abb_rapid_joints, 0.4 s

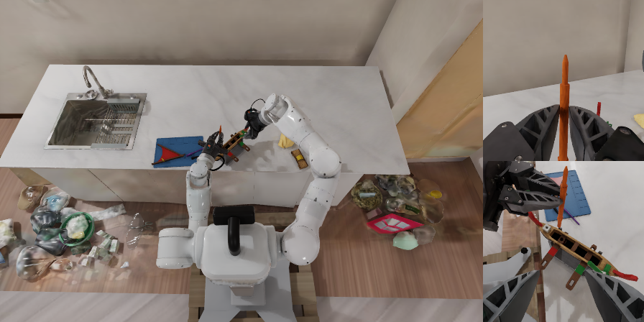R joints 19 -61 -19 -59 59 30 62, 562 -42 285, 10 54 -84, 98 -18 1, 49. L joints 77 -92 -87 -109 12 31 -22, 578 84 254, 94 -33 -11, -34 -93 -10, 9. Camera -182 -29 1351, 48 1 -88, -2 -100 -2
T_ROB_R: MoveAbsJ [18.8,-61.3,-18.8,-59.5,59.2,29.6,62.5], vmax, fine, tool0;
T_ROB_R: g_MoveTo 48.8;
T_ROB_L: MoveAbsJ [77.4,-92.5,-86.7,-109.3,12.1,31.5,-21.7], vmax, fine, tool0;
T_ROB_L: g_MoveTo 9.0;

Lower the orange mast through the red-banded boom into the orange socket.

T_ROB_R: g_MoveTo 49.7;
T_ROB_L: MoveAbsJ [81.1,-97.0,-87.0,-107.4,11.8,23.3,-19.1], vmax, fine, tool0;
T_ROB_L: g_MoveTo 0.0;
